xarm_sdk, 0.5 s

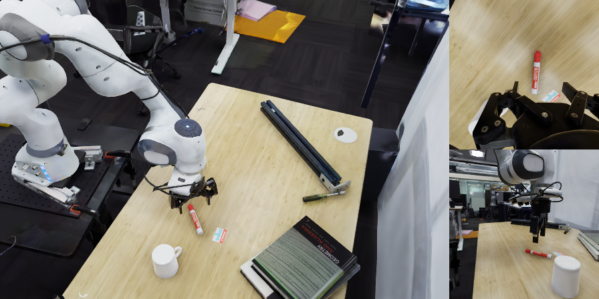R 507 -70 77, -1 0 -100, 83 56 -1, 88. Camera 756 -743 1061, -15 69 -71, 98 21 0
arm.set_servo_cartesian([507.3, -70.1, 76.5, -179.6, -0.4, 124.4])
arm.set_gripper_position(849)

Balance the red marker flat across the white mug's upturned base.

arm.set_servo_cartesian([506.1, -69.7, 63.4, -179.7, -0.4, 124.0])
arm.set_gripper_position(461)
